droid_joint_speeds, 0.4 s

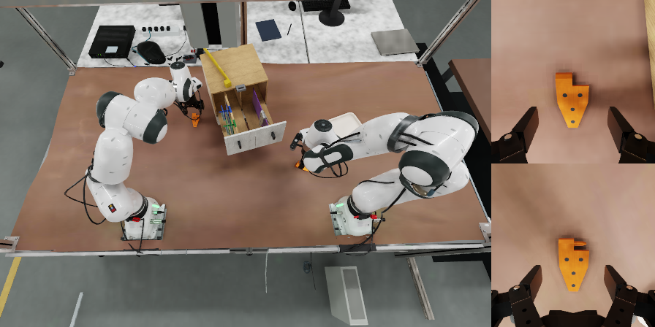R joints 22 -11 24 -169 14 159 -28, 244 -301 57, 0 1 -100, 87 -49 0, 77. L joints -55 34 35 -111 -28 136 -2, 574 312 61, -2 0 -100, -2 -100 0, 78. Camera -274 -8 1192, 41 1 -91, -1 -100 -2

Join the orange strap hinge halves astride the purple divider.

[-0.10, 0.26, 0.00, 0.04, -0.40, 0.18, 0.28, 0.12, 0.08, 0.09, -0.10, 0.02, -0.03, 0.09, 0.01, 0.12]
